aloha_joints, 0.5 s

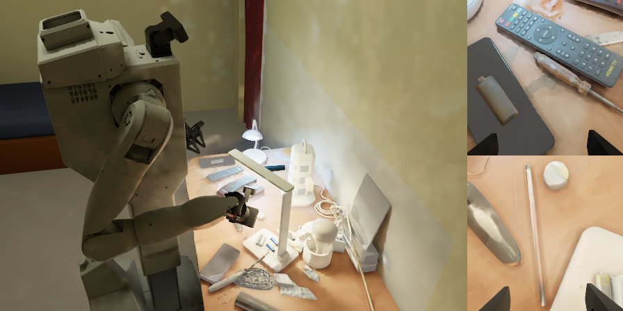R joints 32 1 -11 132 49 -35 76, 315 -204 102, 41 40 -82, 70 -71 0, 49. L joints -6 95 -53 -127 54 -2 -6, 304 308 110, 50 -49 -72, -71 -71 -1, 57. Camera -140 -1201 1141, 31 77 -56, 93 -37 0
[-0.106, 1.663, -0.926, -2.214, 0.950, -0.032, -0.105, 0.64, 0.567, 0.013, -0.199, 2.301, 0.855, -0.616, 1.332, 0.55]

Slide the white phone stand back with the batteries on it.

[-0.106, 1.663, -0.926, -2.214, 0.950, -0.032, -0.105, 0.64, 0.703, 0.022, -0.387, 2.348, 0.610, -0.486, 1.270, 0.56]
